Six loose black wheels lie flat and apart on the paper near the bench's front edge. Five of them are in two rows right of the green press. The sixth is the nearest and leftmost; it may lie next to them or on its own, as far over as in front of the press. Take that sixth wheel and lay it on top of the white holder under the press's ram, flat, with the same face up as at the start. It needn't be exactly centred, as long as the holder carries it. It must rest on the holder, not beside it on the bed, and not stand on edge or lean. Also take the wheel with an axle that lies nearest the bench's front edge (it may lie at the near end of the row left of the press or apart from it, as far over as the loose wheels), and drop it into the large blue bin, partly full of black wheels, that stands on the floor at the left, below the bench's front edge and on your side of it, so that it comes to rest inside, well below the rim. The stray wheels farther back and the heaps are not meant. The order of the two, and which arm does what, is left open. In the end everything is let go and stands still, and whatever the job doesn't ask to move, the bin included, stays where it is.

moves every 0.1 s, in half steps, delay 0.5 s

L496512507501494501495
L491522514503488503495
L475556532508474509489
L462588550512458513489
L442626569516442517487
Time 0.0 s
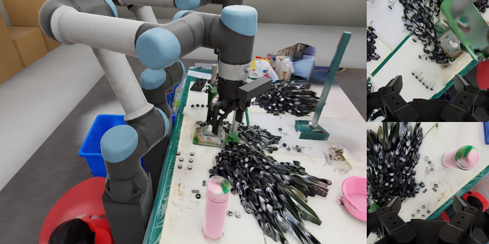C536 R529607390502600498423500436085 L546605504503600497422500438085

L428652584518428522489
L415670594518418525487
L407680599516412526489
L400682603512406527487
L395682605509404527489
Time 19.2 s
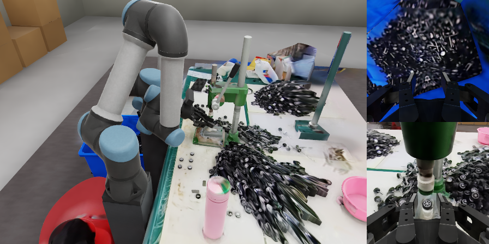C536 R531664475587550499499500400032 L440755592500600500590500455043

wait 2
R493496501
R484494501
R465486500
R448478503
R432470501
R422464502
R424464501
R429466501
R443472501
R458478502
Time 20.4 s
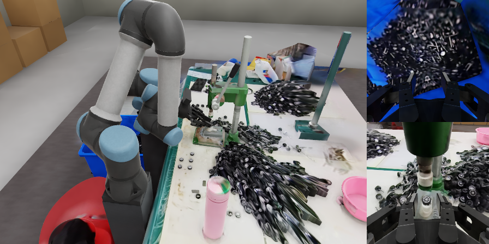C536 R527663474586550499499500400032 L440755592500600500590500455043

R474484502
R484490501
R493494501
R496496501
hold
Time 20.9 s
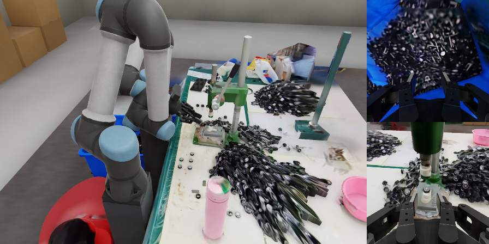C536 R517659475586550499499500400032 L440755592500600500590500455043

hold
hold
hold
hold
hold
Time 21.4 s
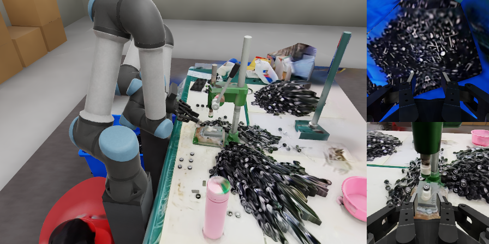C536 R514657475586550499499500400032 L440755592500600500590500455043

hold
hold
hold
hold
hold
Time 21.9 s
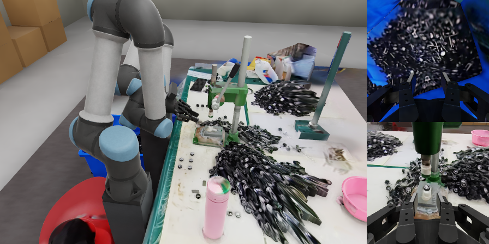C536 R514657475587550499499500400032 L440755592500600500590500455043

hold
hold
hold
hold
hold
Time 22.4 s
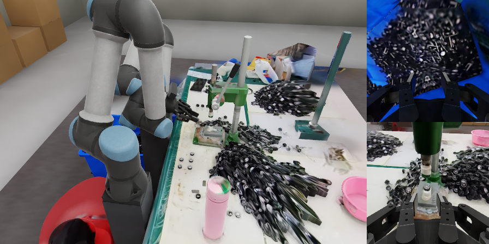C536 R514657475587550499499500400032 L440755592500600500590500455043

hold
hold
hold
hold
hold
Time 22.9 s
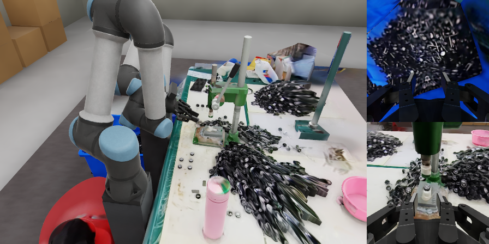C536 R514657475587550499499500400032 L440755592500600500590500455043

done
